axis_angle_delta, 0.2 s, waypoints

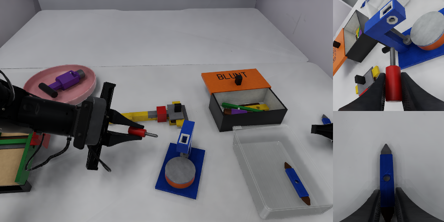R 354 -448 15, 68 -17 -71, -24 -97 0, 16. L 311 30 89, 17 -88 -45, -67 23 -70, 15. Camera -2 -16 427, 74 -4 -67, -5 -100 0

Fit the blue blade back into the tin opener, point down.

right position: -0.1 0.1 2.0; rotation: 0.56 -0.05 -0.83 0.9; gripper: 0.0
left position: 0.0 0.0 0.0; rotation: 0.10 0.43 0.90 0.1; gripper: 0.0
